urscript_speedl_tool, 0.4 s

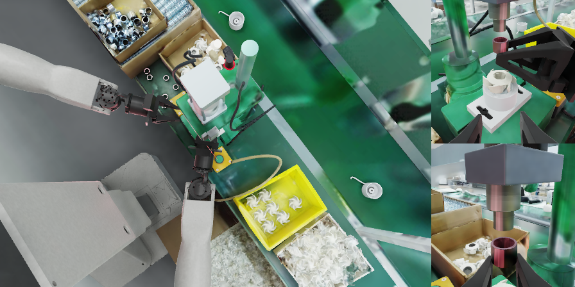R -25 955 174, 13 -14 98, 99 0 -13, 20. L -124 964 198, 96 21 -18, -19 0 -98, 33. Camera 1117, -1 99 11, 100 1 0

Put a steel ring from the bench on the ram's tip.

speedl(in_tool([0.043, -0.003, 0.009, 0.00, 0.01, 0.00]), a=5) # right
rq_move(255) # right
speedl(in_tool([-0.002, 0.002, -0.001, 0.00, -0.01, 0.00]), a=5) # left
rq_move(161) # left
